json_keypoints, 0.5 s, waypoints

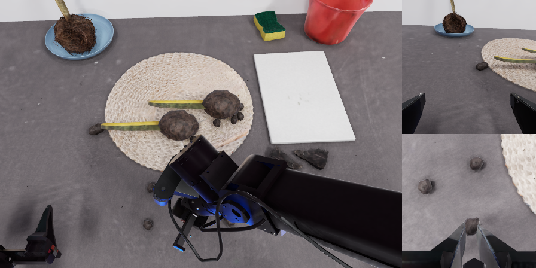R 266 19 57, 25 39 -89, 88 -47 5, 12. L 235 294 113, 97 -5 -24, -4 -100 6, 92. Camera 75 -4 602, 53 -1 -84, -3 -100 0
{"right": {"points": [236.2, -27.2, 163.8, 252.4, 26.8, 56.6, 280.4, 12.0, 58.1]}, "left": {"points": [119.1, 300.4, 141.5, 233.4, 238.9, 115.9, 237.5, 350.1, 109.7]}}

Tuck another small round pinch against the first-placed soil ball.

{"right": {"points": [383.4, -76.3, 167.3, 404.1, -25.2, 59.9, 428.4, -34.6, 63.3]}, "left": {"points": [119.1, 300.4, 141.6, 233.5, 238.9, 116.0, 237.6, 350.2, 109.9]}}
